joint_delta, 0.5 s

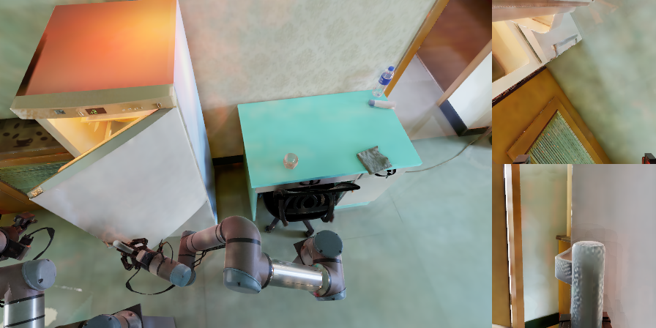R joints 158 -37 88 -221 -111 -176, 288 350 186, 68 71 -17, 73 -69 1, 24. L joints 82 -125 112 -103 -83 -51, 360 570 423, 46 8 -89, -65 71 -28, 87. Camera -138 -43 1331, 47 -17 -86, -35 -94 0

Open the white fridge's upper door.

R512470561467505502476 L500501498502500440500
